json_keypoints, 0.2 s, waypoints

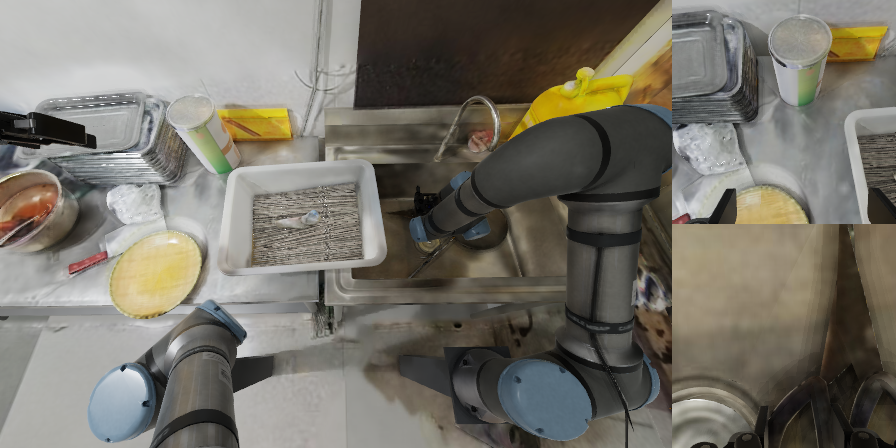R 537 -348 -212, 6 15 -99, 100 -5 5, 44. L 381 421 427, 49 0 -87, -2 -100 -1, 88. Camera 80 -8 757, 42 0 -91, -1 -100 -1
{"right": {"points": [529.9, -365.4, -94.0, 505.5, -346.1, -214.3, 569.3, -349.4, -210.7]}, "left": {"points": [322.4, 421.4, 532.2, 380.0, 367.5, 427.0, 381.9, 475.1, 428.0]}}

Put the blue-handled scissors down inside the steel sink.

{"right": {"points": [528.7, -362.8, -98.5, 497.1, -343.1, -219.1, 575.2, -347.3, -214.8]}}
